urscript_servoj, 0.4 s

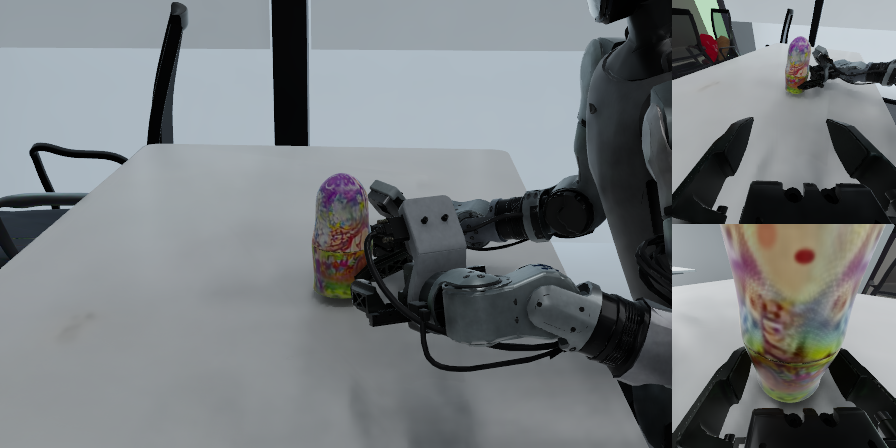R joints -23 -5 -29 23 -5 -12 64, 326 -145 40, 75 64 -16, 64 -77 -3, 76. L joints -11 32 16 -22 -17 28 -72, 253 103 121, 39 -89 -26, -92 -40 0, 82. Camera 247 907 460, 8 -94 -32, -100 -8 0
servoj([-0.4031, -0.0928, -0.4983, 0.4071, -0.0831, -0.2049, 1.1235]) # right
rq_move(19) # right
servoj([-0.1923, 0.5551, 0.2780, -0.3756, -0.2953, 0.4924, -1.2615]) # left
rq_move(0) # left

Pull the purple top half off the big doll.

servoj([-0.4704, -0.0434, -0.3236, 0.4426, -0.1350, -0.2454, 1.2559]) # right
rq_move(146) # right
